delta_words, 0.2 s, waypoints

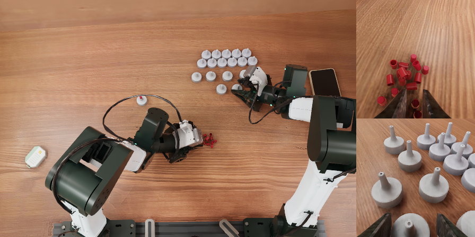R 168 891 409, -75 46 47, 54 2 84, 42. L 35 887 224, 83 54 13, 18 -4 -98, 17. Camera 911, -2 95 32, 100 3 0

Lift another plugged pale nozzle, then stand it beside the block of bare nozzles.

R right 4 up 42 away 15 tipaway 6 cw 1 tipright 1 close 1 L left 3 up 45 away 15 tipaway 6 ccw 2 tipright 3 close 1
